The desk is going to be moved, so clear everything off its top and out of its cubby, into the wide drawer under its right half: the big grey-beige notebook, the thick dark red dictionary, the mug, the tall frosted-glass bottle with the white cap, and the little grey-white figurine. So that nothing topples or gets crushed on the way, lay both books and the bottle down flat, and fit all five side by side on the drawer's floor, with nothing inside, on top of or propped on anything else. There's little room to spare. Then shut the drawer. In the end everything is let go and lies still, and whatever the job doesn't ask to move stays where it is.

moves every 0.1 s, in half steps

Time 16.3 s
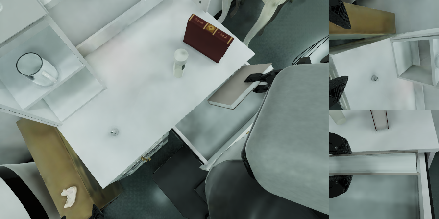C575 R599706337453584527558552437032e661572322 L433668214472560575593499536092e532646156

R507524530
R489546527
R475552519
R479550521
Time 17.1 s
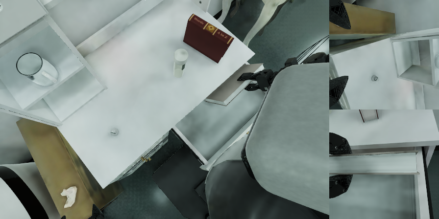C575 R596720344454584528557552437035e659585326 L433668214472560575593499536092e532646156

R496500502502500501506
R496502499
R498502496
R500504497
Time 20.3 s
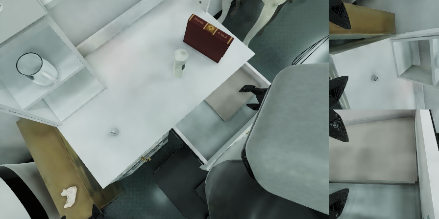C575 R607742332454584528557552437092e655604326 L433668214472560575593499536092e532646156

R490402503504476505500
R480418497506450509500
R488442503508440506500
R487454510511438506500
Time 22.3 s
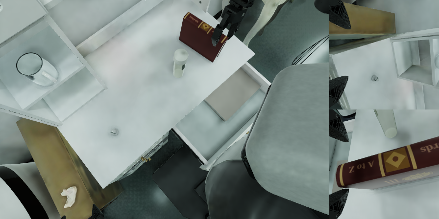C575 R563686374486592464575534557092e608591351 L433668214472560575593499536092e532646156

R401374673549432452500e194428443
R428368647543446460500e271442441
R443372615536460472500e343454448
R464408571523476483500e415470466
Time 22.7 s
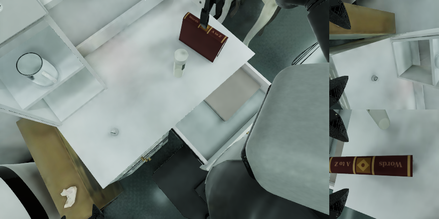C575 R551672394512597481559508580092e572583345 L433668214472560575593499536092e532646156

R492466527510494493500
R509502504
hold
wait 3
R487536497505504506495
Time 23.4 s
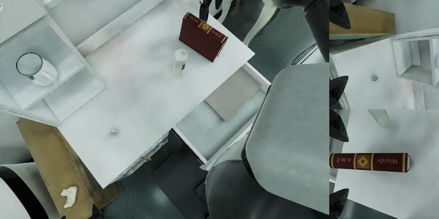C575 R551671396514598485559504581092e570583344 L433668214472560575593499536092e532646156

R477570497509510512495
R482586484502510511485
R495588484498504506487
R504576485499500502489
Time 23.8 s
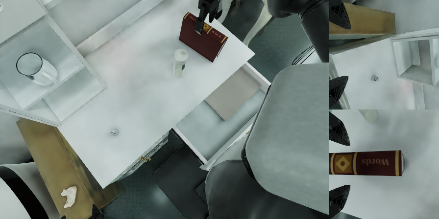C575 R548687395508599488562505579078e573590345 L433668214472560575593499536092e532646156

R507562488500502500494
R500532493499502502460
R502510497497500500460
R499498502500500500460
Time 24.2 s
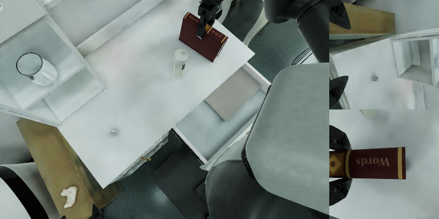C575 R549693393507599487562506578050e573593344 L433668214472560575593499536092e532646156

R500500500501500498460
R502500501501500498460
R503500502501500498460
R503500502501500498460
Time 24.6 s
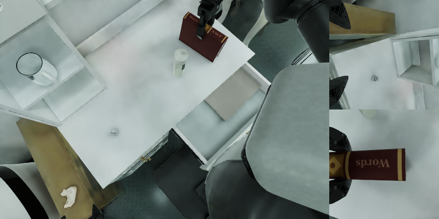C575 R548693393507599487562506578046e573593345 L433668214472560575593499536092e532646156

R506482499
R509464494
R506450492
R496446492
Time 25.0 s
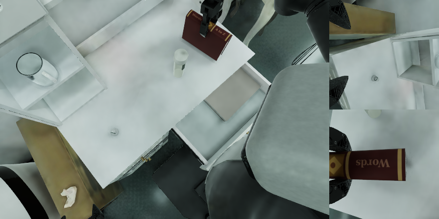C575 R552688392510599488562503578046e578589347 L433668214472560575593499536092e532646156

R492466494
R491486498
R494494498
R494494498
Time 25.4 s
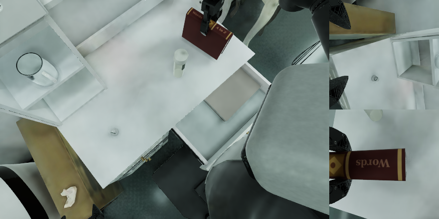C575 R551685392509599488562504578046e580587348 L433668214472560575593499536092e532646156

R494494498
R494494498
R496496499
hold
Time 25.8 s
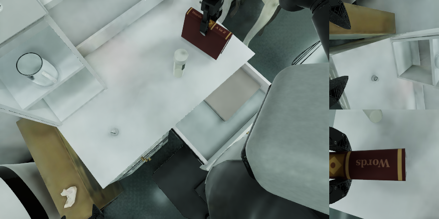C575 R551684391508599487562505578046e581586348 L433668214472560575593499536092e532646156

hold
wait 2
R505496466501518508490
R511492430504538518490
R514484403502552527490e742508516
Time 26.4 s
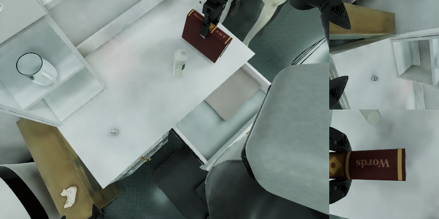C575 R550686388502599489568506573046e592587349 L433668214472560575593499536092e532646156

R518472388504564528490e774504493
R531460367501574528490e786504461
R548460348495580526490e773506432
R554466337492576524490e738504409
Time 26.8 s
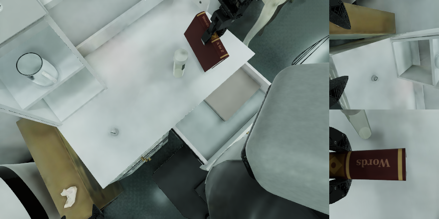C575 R552683374482598498588517545046e629588345 L433668214472560575593499536092e532646156

R544474343495566524490e692500400
R532482353497558523490e649496400
R523492371499548522490e606490410
R517500385500542520490
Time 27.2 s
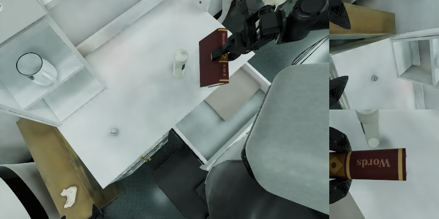C575 R558680350467594509594533506046e657587328 L433668214472560575593499536092e532646156

R516504394501542521490
R516510387501540521490
R517516379498540519490
R517522375497542520490
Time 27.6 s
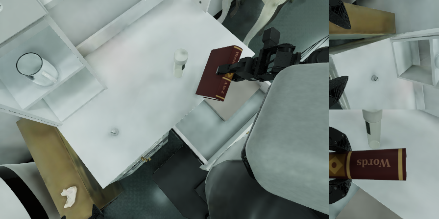C575 R561682333459587527585547478046e662589322 L433668214472560575593499536092e532646156

R517526369497540520490
R521530360494544521490e361714560
R524532347495550524490e416770441
R521540327489560534490e478776327
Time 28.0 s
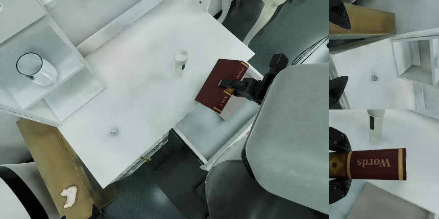C575 R562686322459582539579554470046e649609329 L433668214472560575593499536092e532646156

R524544304486574545490e526756231
R527566312479570544490e551698225
R535584338475562536490e561634245
R533596381476546525490e551574320
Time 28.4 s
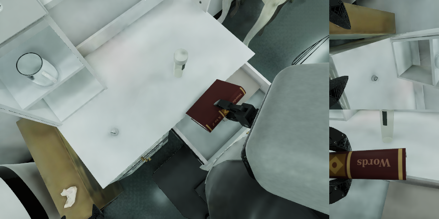C575 R558695301450576542559565452046e649634309 L433668214472560575593499536092e532646156

R520598425480524513490e534522405
R494576468487506510490e525494467
R472554494492498511490
R482520511497500508490
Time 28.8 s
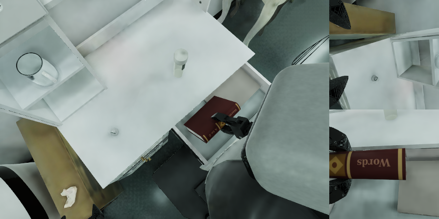C575 R558710293447577536553563443046e654635299 L433668214472560575593499536092e532646156

R493498515
R498494503
R497494498
R496494499
R497494500
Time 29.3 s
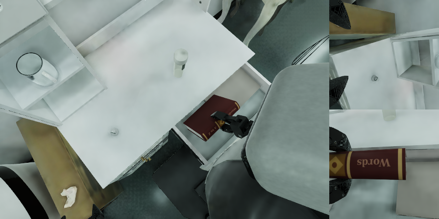C575 R558710294447576537552564443046e654635300 L433668214472560575593499536092e532646156

R497494500
R497496500
hold
hold
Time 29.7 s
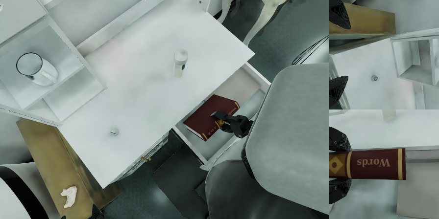C575 R557710294446576537552564443046e654635300 L433668214472560575593499536092e532646156

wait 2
R483506492
R468510486
R461516485
R462520494e488522466
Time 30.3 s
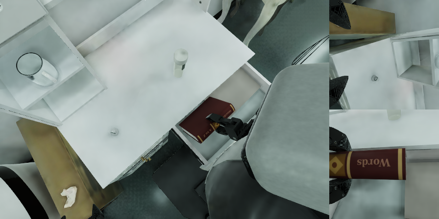C575 R551712292446576536552564443046e650640297 L433668214472560575593499536092e532646156

R470530507e497514468
R479540521
R482552527
R477554527
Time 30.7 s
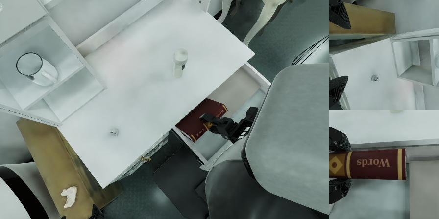C575 R546721294446576536552564443046e648643293 L433668214472560575593499536092e532646156

R483546525e494508488
R488536519e497506488
R497520510500500500514
R502508504500500500508
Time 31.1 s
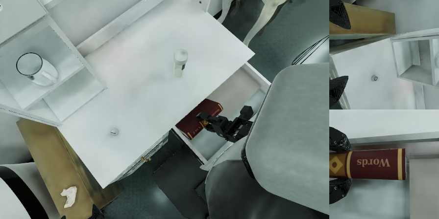C575 R543726297446576537552564444049e647644291 L433668214472560575593499536092e532646156

R502502501500500500507
R507506498
R507506498
R507506498
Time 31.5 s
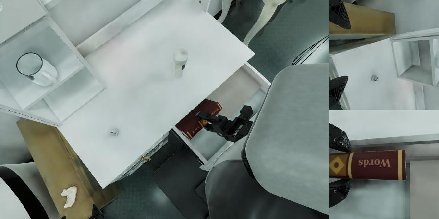C575 R543726298445575537551565444053e647644291 L433668214472560575593499536092e532646156

R506506499
R500510503500500497517
R497516508501500498517
R496518505502500501530
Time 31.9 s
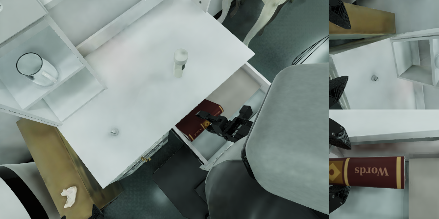C575 R544728298446576536552564444066e646644291 L433668214472560575593499536092e532646156

R500518500500500500522
R511520488500500500518
R517520478500500500510
R515530481
